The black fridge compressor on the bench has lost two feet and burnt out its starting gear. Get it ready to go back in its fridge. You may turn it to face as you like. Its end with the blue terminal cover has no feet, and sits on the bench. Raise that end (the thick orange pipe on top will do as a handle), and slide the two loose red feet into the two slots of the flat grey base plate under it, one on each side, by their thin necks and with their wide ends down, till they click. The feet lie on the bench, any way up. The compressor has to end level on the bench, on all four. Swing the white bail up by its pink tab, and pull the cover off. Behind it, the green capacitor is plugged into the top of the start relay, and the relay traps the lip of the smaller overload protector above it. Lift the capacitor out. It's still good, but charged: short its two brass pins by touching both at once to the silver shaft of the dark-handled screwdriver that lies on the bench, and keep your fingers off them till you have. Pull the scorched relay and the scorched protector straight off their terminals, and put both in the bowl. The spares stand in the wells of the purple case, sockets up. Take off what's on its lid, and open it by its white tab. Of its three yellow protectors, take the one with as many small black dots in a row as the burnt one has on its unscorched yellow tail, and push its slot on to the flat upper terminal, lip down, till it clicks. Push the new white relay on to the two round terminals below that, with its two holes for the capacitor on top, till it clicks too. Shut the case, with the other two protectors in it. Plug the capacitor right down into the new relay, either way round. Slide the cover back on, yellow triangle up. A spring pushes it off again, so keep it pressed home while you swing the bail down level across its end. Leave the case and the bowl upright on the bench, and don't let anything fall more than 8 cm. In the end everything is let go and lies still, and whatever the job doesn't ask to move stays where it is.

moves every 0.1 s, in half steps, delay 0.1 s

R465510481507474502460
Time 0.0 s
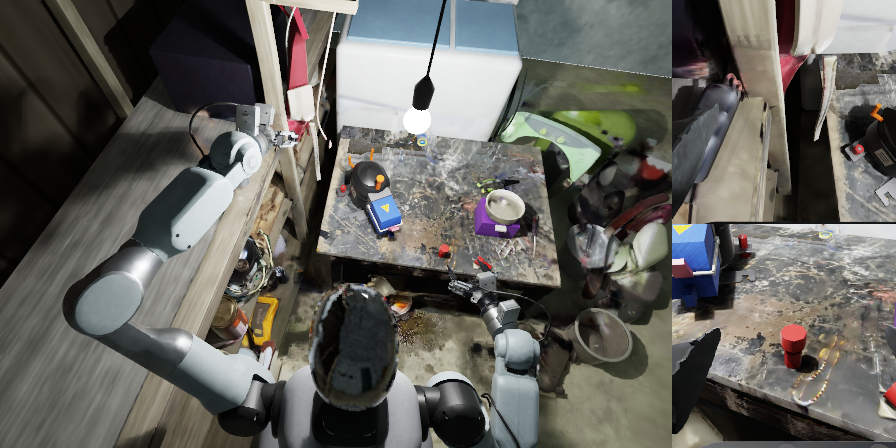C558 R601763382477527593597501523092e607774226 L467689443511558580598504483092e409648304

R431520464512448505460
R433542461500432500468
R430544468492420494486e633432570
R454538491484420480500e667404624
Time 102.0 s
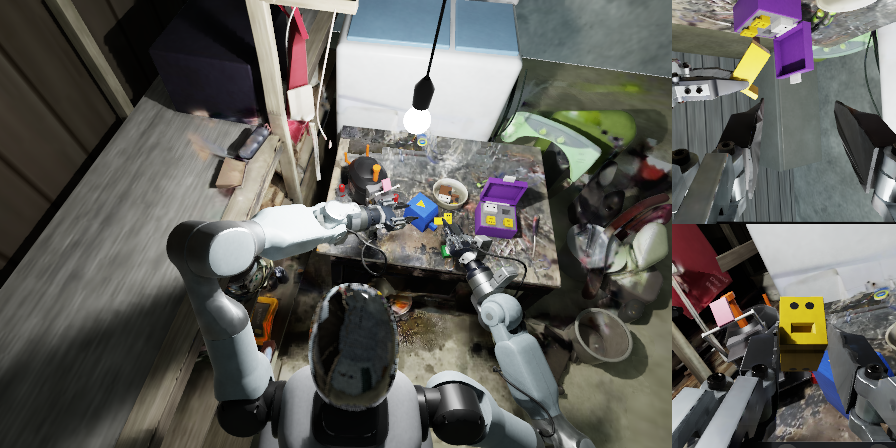C558 R588740404467501594586542529026e637757247 L565734404585540535467486594041e452644328

R504496501 L557528490559542523500
R504496501 L542522494545530518500e526520524
R502498501 L519510501523514508500e495516520
L508498500
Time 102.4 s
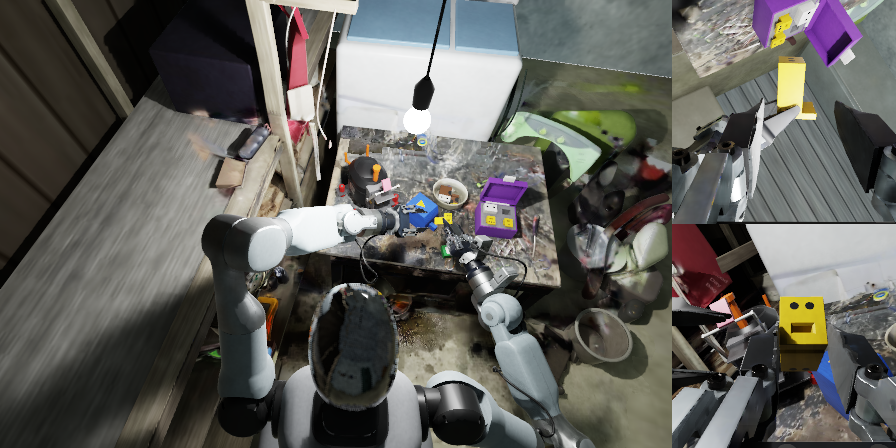C558 R588740404467501594586542529026e637757247 L576739401587541527498448585041e463646332

L501496502
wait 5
L528514504499504502500
L557528509497506505500
L562530513e498556557
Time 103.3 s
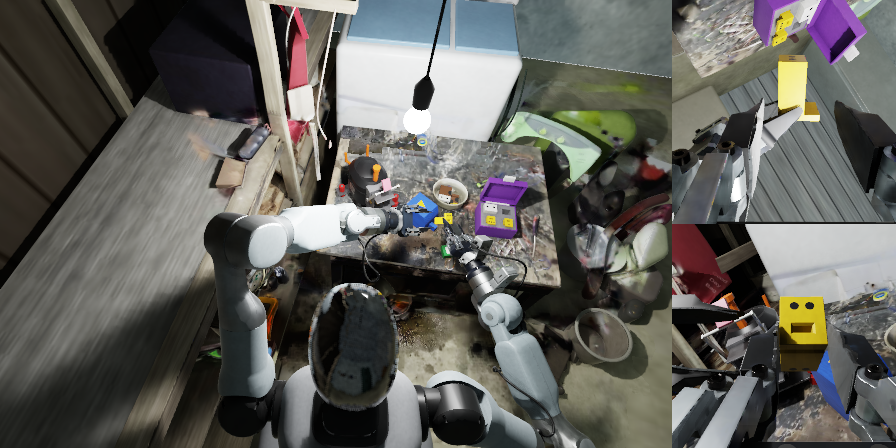C558 R588740404467501595586542529026e637757247 L580741402587542525501448585041e463649335

L554520515e493556554
L531508512499500498468
L511500503499500498468
L501500502500500500477
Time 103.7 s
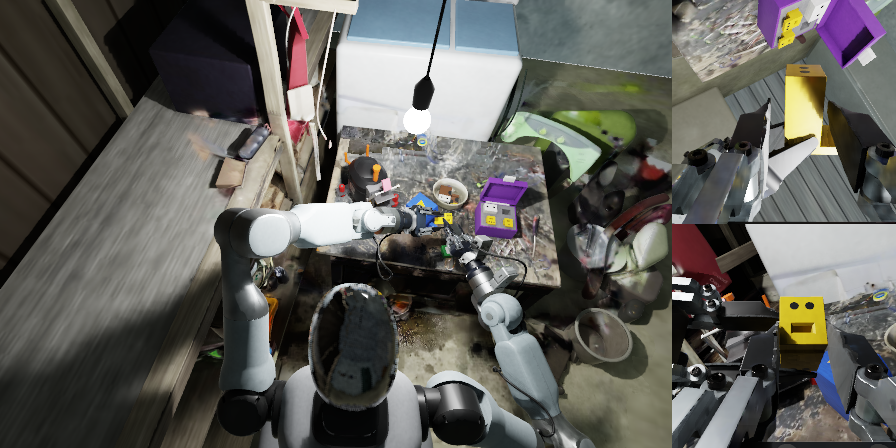C558 R588740404467501595586542529026e637757247 L588744404587543524502448585026e463657343

L500502500500500500490
L499502498500500500490
L499502498500500500490
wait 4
R500500500500500500517
R500500500500500500517
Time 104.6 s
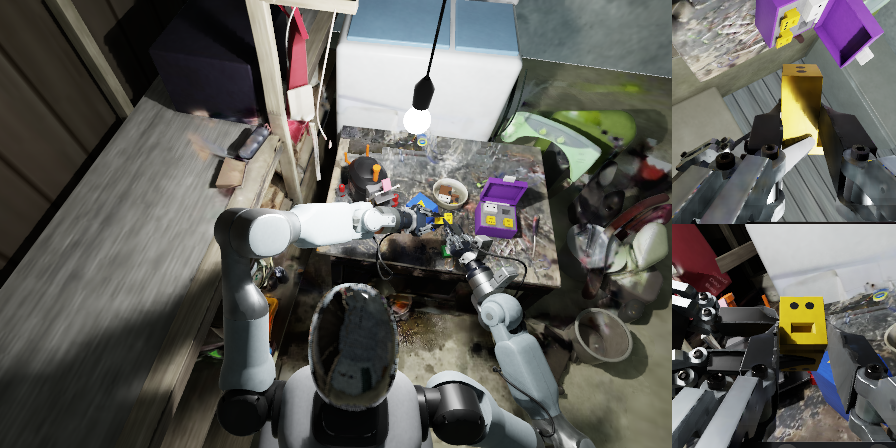C558 R588740404467501595586542529027e637757247 L588744404587542524502448585020e463657343

R500500500500500500514
R500500500500500500505
hold
hold
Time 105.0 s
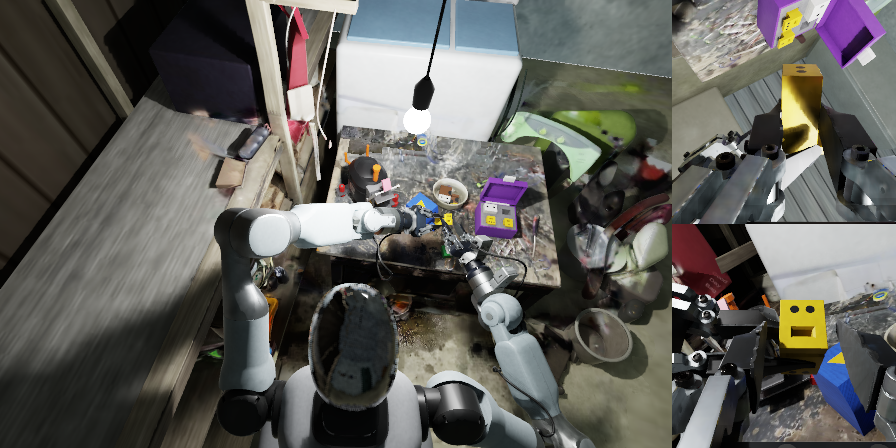C558 R588740404467501595586542529041e637757247 L588745403587543524502448585020e463657343

hold
R511500468
R522500433
R510518435499504502500 Le470522519
R494534452497508505500 Le459530524
R488524472497504505500 L502496501477488492490
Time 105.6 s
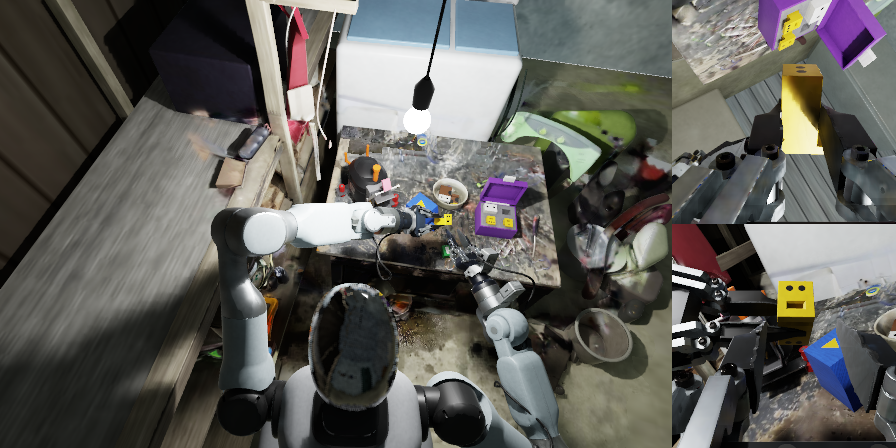C558 R591742394469501595586543527041e630759235 L588745404587543524503448585020e460659345

R491510490 L502496499455478488490
L500498500434468482490e438560537
L500500500422460477490e433572540
L499500498417458474490
